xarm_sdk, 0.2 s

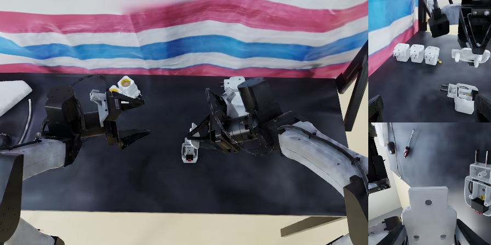R 283 -17 124, -2 86 -51, -9 -51 -86, 41. L 334 119 137, 23 -96 -15, -97 -24 5, 81. Camera 1 -8 877, 39 3 -92, 2 -100 -2
right.set_servo_cartesian([283.0, -17.3, 123.6, -120.7, 4.9, -1.7])
right.set_gripper_position(357)
left.set_servo_cartesian([333.5, 118.9, 137.1, 160.8, -80.7, -57.1])
left.set_gripper_position(701)

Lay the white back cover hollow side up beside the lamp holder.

right.set_servo_cartesian([291.1, -12.1, 159.4, -103.2, 0.8, 0.0])
right.set_gripper_position(318)
left.set_servo_cartesian([329.2, 93.7, 151.2, 164.5, -84.9, -64.8])
left.set_gripper_position(703)
